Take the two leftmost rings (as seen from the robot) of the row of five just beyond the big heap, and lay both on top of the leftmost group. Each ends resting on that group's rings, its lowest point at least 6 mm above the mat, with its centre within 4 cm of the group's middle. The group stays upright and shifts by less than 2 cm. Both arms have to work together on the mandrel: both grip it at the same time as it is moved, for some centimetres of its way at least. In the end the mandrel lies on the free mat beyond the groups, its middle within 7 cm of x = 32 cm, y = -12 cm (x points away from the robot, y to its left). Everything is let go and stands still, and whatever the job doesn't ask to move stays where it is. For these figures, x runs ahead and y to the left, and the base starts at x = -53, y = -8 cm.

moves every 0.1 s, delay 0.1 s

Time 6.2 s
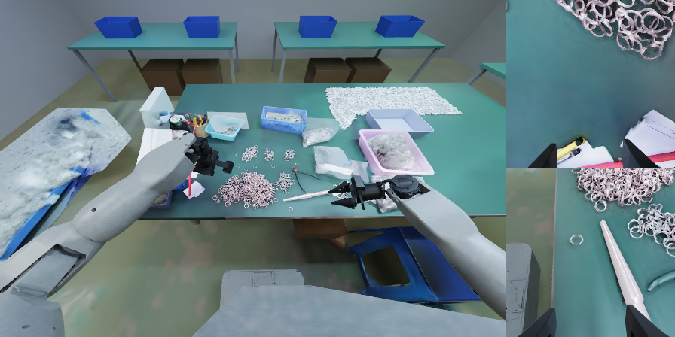C555 R571637312416554505505499600043e647609205 L451637343500598522472521406039e380603251 E500555

R504498503501488499500 L503502505494517502500
R503499503501488499500 L498498509496516503500
R502499502500488499494 L502503506494516502494
R503499503500488499494 L506507501493517502494e500486517
R503499503501490498500e507488521 L508510502494514501495e500485516
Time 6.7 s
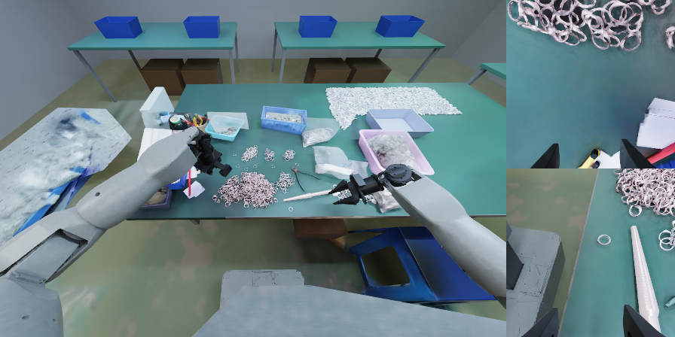C555 R572637310418554484481500598038e648607215 L451640344500600509444508418034e380598258 E500555

R502499504501493499500e510485518 L504508504496511501500
R505498503501494499500 L500503507498507500500
R505499504501497499500 L501505504498505500500
R501500503500498499500e506489508 L504508501498503499500e498489508
Re508487508 L505509499498502499500e497486509
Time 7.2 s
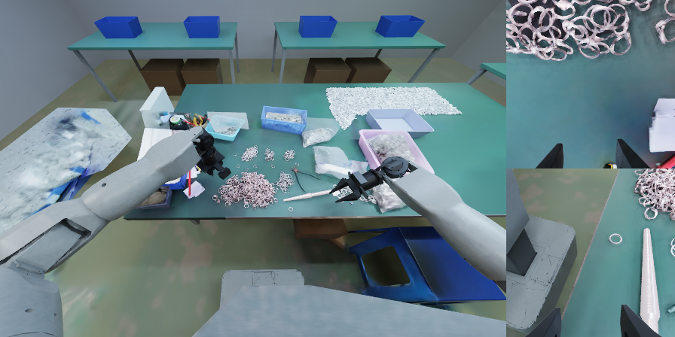C555 R572636310421555473468500595036e651602223 L452645344500600502431501427032e380595262 E500555

R503501501500498499500 L503505502499502500500
R505498505 L498502506
R501500503e505490505 L501504503
Re505491503 L503503500e499493505
R503501502 L504502500e499493504
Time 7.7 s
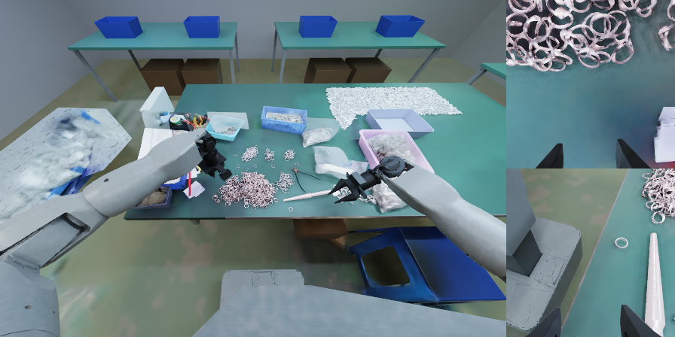C555 R572637310422555471465501594036e653599225 L453647344499600501430500429032e380592264 E500555

R501499502 L502499501
R499503498 L501497503
R498503498 L501499502
L501502500
hold
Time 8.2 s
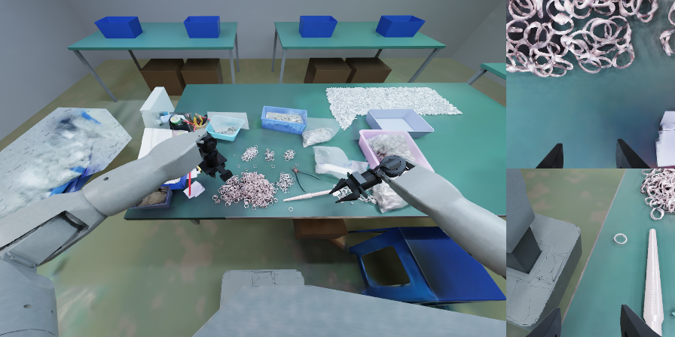C555 R573636311422556472466500594036e654598226 L453647344500600501430500429032e380590265 E500555

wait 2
B504497500
B508494500
B511491500
B514488500
B515487500
B515487500
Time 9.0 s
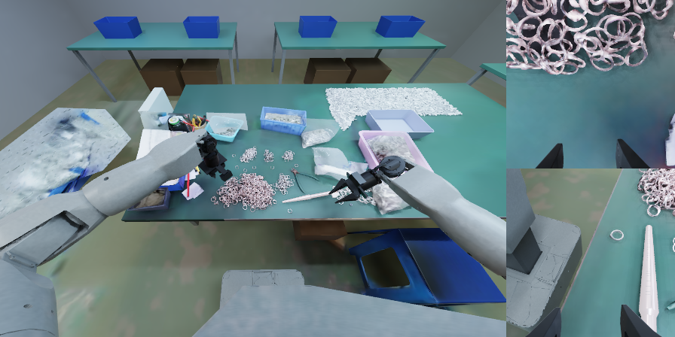C555 R579639307422556472467500594036e660601221 L460650342500600501429500429032e386593263 E500555

B516487500
B515488500
B515488500
B515488500
B515487500
